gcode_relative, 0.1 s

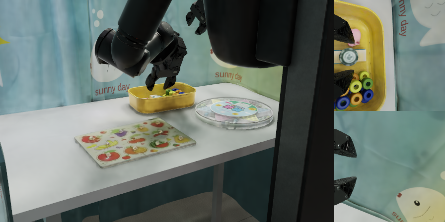R 593 -217 273, 79 -24 -57, -62 -36 -70, 37. L 509 -1 70, 65 -11 -75, -15 -99 1, 50. Camera -656 650 465, 81 -48 -34, -51 -86 0

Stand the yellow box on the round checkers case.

T1 G91 G1 X0.0 Y0.0 Z0.0 A0.0 B0.0 C0.0 S38.1
T2 G91 G1 X0.4 Y9.4 Z8.0 A-0.7 B1.8 C0.1 S42.6
